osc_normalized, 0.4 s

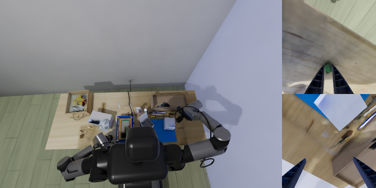R 325 -427 181, 7 -5 -100, 77 64 3, 101. L 182 298 17, 15 8 -98, -46 89 0, 14. Camera 21 -26 1299, 44 -2 -90, -7 -100 -1

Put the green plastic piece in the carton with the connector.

[0.000, 0.000, 0.000, 0.000, 0.000, 0.000, -1.00, 0.001, 0.000, 0.116, 0.001, -0.001, -0.002, 1.00]
